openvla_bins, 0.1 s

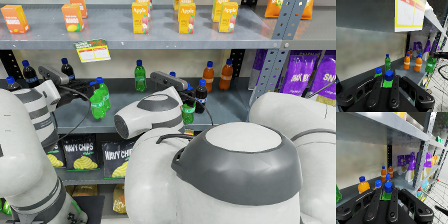R 80 -82 874, 60 -35 72, 79 40 -46, 26. L -280 -103 895, 63 -34 70, 77 42 -48, 26. Camera 690, 2 -77 -64

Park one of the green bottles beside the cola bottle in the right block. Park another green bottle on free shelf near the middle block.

139 126 130 129 127 127 0 139 130 128 128 133 131 1
